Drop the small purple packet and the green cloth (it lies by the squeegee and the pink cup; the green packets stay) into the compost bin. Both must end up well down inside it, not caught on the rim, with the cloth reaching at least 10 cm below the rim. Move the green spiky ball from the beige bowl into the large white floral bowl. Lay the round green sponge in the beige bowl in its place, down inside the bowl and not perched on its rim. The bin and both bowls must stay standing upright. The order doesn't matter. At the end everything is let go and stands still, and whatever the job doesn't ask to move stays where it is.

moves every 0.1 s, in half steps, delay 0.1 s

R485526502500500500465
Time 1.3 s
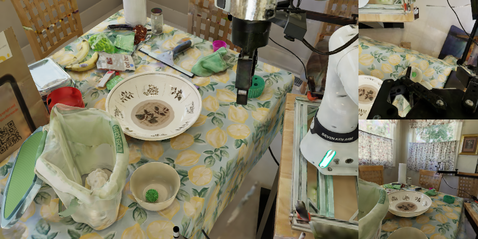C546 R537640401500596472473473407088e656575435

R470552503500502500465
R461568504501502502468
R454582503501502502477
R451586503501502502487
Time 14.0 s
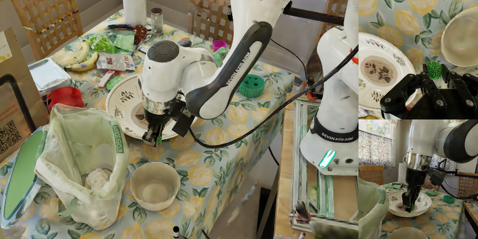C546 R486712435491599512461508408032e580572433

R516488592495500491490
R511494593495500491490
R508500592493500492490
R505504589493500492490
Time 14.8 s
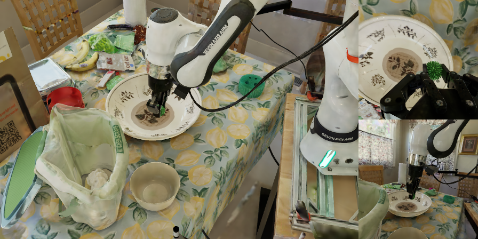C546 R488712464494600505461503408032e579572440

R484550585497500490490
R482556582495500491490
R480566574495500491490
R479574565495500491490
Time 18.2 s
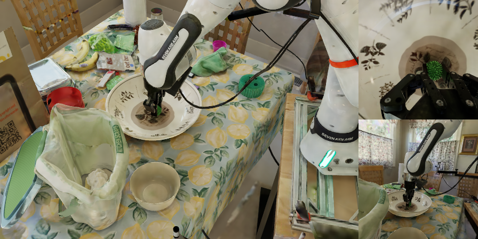C546 R484738489501600500461500408032e556590450

R502496499498500501530
R504488500500500500530
R504478500500500500522
R510464501500498500514
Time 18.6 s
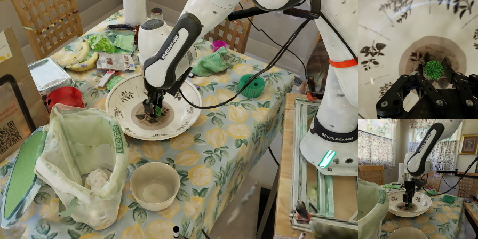C546 R484738489500600500461500408053e556590450

R518452504500498500505
R543440510
R566432515
R593434523499494494526
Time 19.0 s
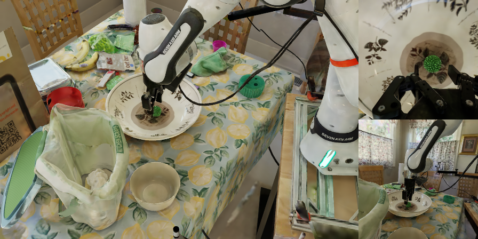C546 R483733490498600500460499408062e559587450

R608438524498492492526
R617444523498490492523
R621452523498488492514
R623460522499488494505
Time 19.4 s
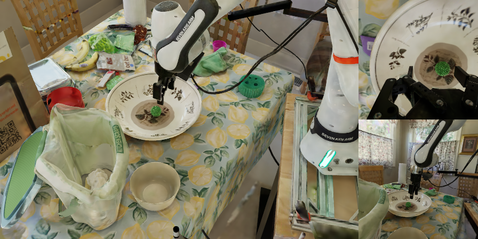C546 R494726495499600501460500408085e567580451

R623466522497488495500
R595474513498490497500
R592476517498490497500
R591480519499488498500
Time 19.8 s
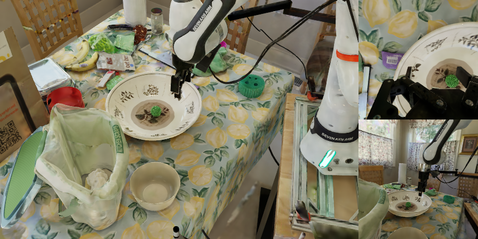C546 R508722499500600500462500408088e576575452

R602482525501488497500
R583484520501488497500
R585484521502488499500
R588484521500488500500
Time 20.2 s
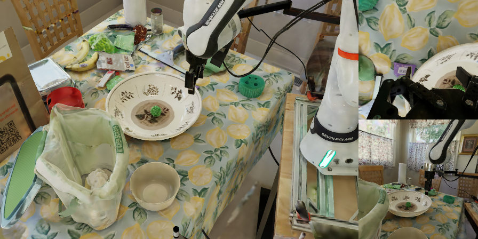C546 R519721502502600499464500407088e582572453

R598486527500488500500
R581488521501490502500
R582488523501490502500
R585490521501488502500
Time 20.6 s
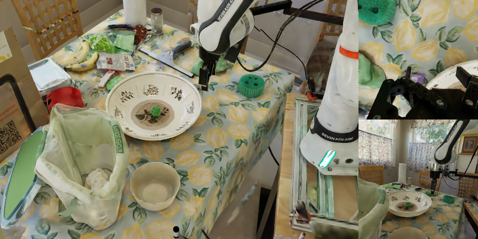C546 R530721506503600499466500406088e587570454

R594492525500488500500
R577492518500490500500
R578492520501490502500
R582494523501490502500
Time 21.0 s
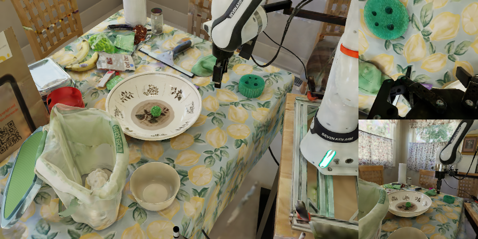C546 R541721510503600499468500405088e592569455

R593496526501488502500
R575496519501490502500
R576498521501490502500
R578500520501490502500
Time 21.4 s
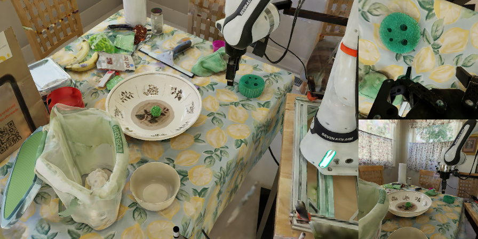C546 R552722514504600499470500405088e596568456

R590502525501488502500
R573500519501490502500
R575504519501490502500
R574506520499490503500
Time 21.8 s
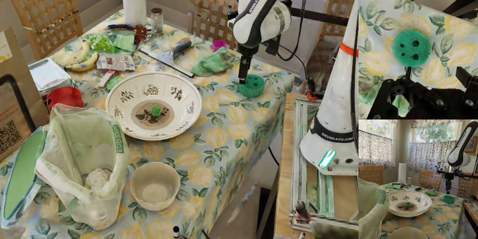C546 R563723518504600499471500404088e599568458

R577510523499490503500
R569510521501492502500
R558516518501492502500
R547522515500492500500
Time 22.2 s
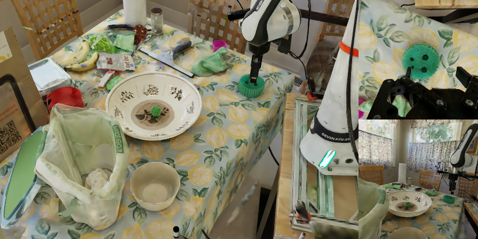C546 R573724521504600499474500404088e600568459

R541526511500494500500
R537526513502494499500
R532524512501494497500
R527522510501494497500
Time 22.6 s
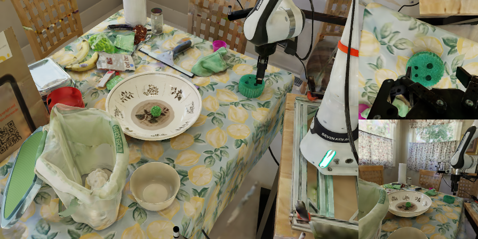C546 R578727522503600498474499403088e599568461

R522520510502494499500
R520518511502494499500
R521518513502494499500
R519514512502494499500
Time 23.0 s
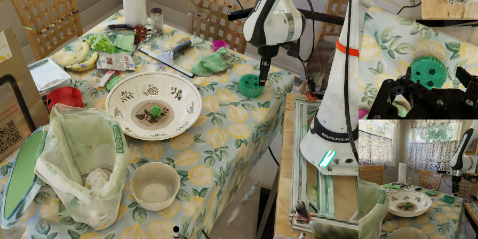C546 R581729522503600498475499403088e596569463

R513510511502494499500
R509506511
R506504510
R503502510
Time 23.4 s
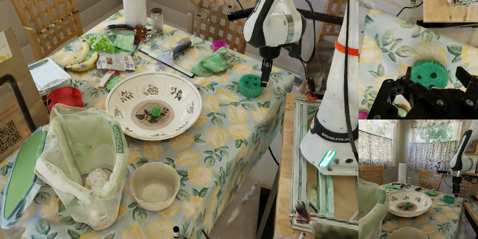C546 R582730523503600499475499403088e595570464

R503502510
R503502510
R504502507
R503502505
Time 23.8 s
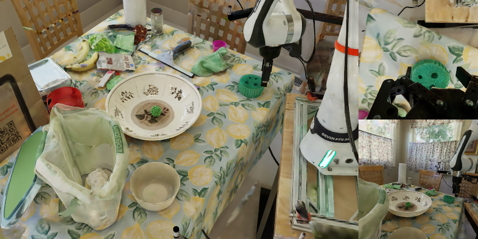C546 R583731523503600499477500403088e595570464

hold
hold
hold
hold
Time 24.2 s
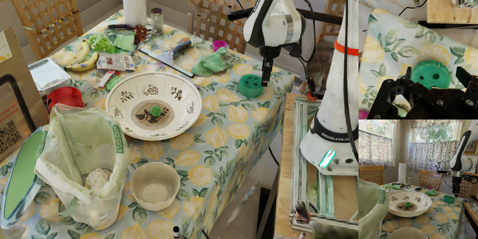C546 R583731524503600499477500403088e594571464

hold
R494508501500496500500
R488516502500492500500
R489526504500494500500
R493536504
R500540504
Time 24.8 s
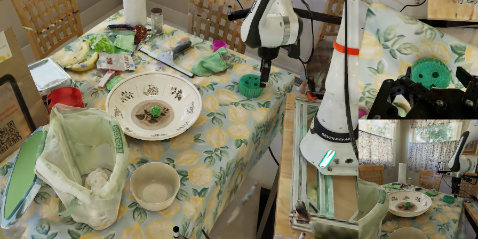C546 R581732524502600500480500402088e593572466

R503544505
R503544505
R501540506
R500532504
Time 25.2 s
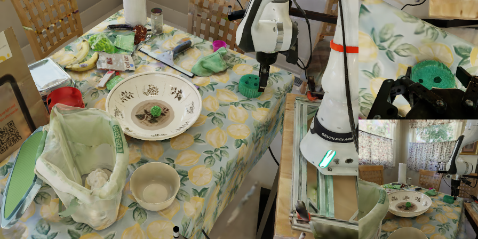C546 R581738524503600499480500402088e588575471

R494520506
R488510507
R485502506
R482500505
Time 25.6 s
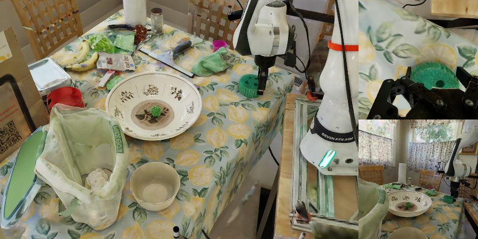C546 R580741524503600499480500402088e586577474

R480500505
R480500502
R484502500
R486502496
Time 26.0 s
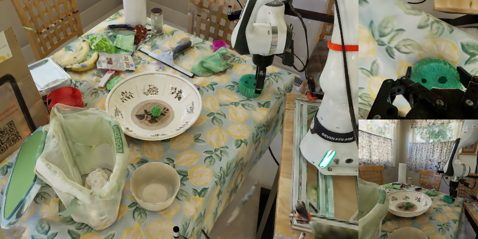C546 R578741526503600500481501402088e585578474

R491502496
R493502495
R494500494
R494500494
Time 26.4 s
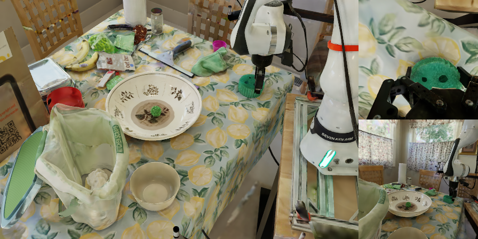C546 R578741526503600500482501402088e585578474

R494500494
R497500495
hold
hold
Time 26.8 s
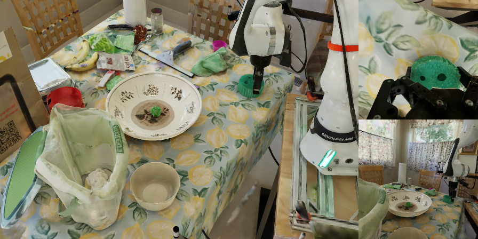C546 R577741525503600500480501402088e584578474

R504500500
hold
hold
hold
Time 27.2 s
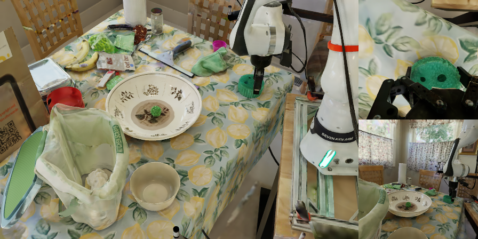C546 R577742525503600500480500402088e584578474

hold
hold
R500500500500500500460
R500500500500500500460
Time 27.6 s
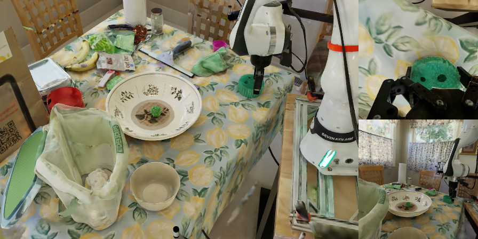C546 R577742525503600499480500402086e584578474

R500500500500500500460
R500500500500500500460
R500500500500500500460
R500500500500500500460
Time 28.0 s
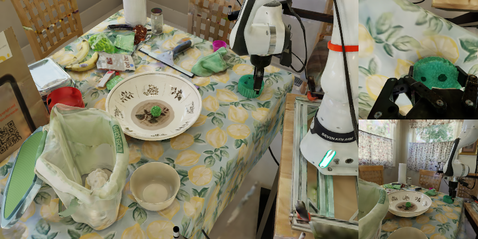C546 R577741525503600499480500402080e584578474

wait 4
R499480498
R497460495
R486430480
R472402463
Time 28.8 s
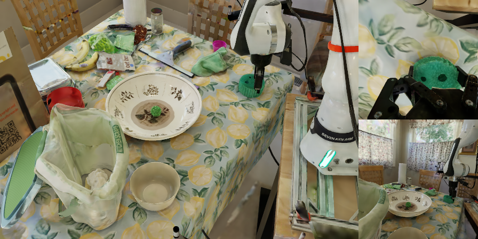C546 R578740526505600499481500402080e585577472

R450388425500504504490
R433386391498506508490
R443416399498506513490
R445434398496506514490
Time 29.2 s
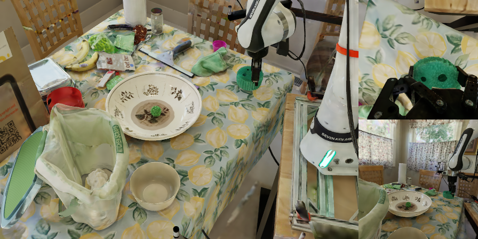C546 R573728521510600501480502402080e594570461

R449446407496506514490
R445452407499506510490
R453462425499504510490
R449464423498502508490
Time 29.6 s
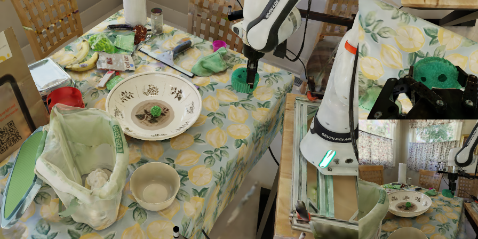C546 R566721510507600500477501403080e607566455

R447466419499502507490
R441464412498502505490
R451470426
R450470425498502505490
